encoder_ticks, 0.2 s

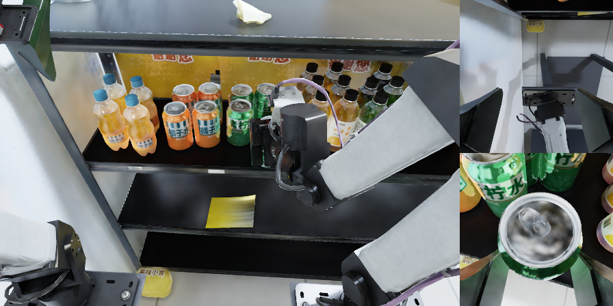R joints 29 84 15 49 14 3, 324 -99 361, 92 22 -33, 24 -97 2, 65. L joints 18 70 100 -93 8 16, 190 278 608, 46 0 -89, 1 -100 0, 87. Camera -139 -32 790, 71 4 -71, 6 -100 0
2374,3001,2215,2608,2211,2087,65,2253,2850,3185,993,2141,2226,87

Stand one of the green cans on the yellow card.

2502,2897,2170,2588,2414,2144,23,2253,2850,3185,993,2141,2226,87
